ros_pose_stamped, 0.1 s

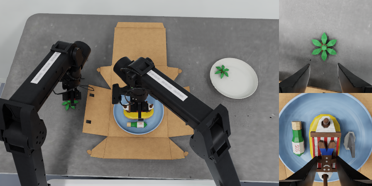R 335 -6 81, 3 0 -100, 100 3 3, 28. L 379 250 83, -5 25 -97, 98 18 0, 41. Camera -1 -2 848, 45 0 -89, 0 -100 0
right_pose: {position: {x: 0.3351, y: -0.0055, z: 0.0806}, orientation: {x: 0.697, y: 0.717, z: 0.008, w: 0.010}}
right_gripper: {position: 0.0281}
left_pose: {position: {x: 0.3793, y: 0.2496, z: 0.0826}, orientation: {x: -0.636, y: -0.760, z: -0.083, w: 0.100}}
left_gripper: {position: 0.0410}

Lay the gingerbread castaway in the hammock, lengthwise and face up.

right_pose: {position: {x: 0.3349, y: -0.0056, z: 0.0806}, orientation: {x: 0.697, y: 0.717, z: 0.008, w: 0.009}}
right_gripper: {position: 0.0412}
left_pose: {position: {x: 0.3793, y: 0.2497, z: 0.0827}, orientation: {x: -0.636, y: -0.761, z: -0.083, w: 0.100}}
left_gripper: {position: 0.0421}
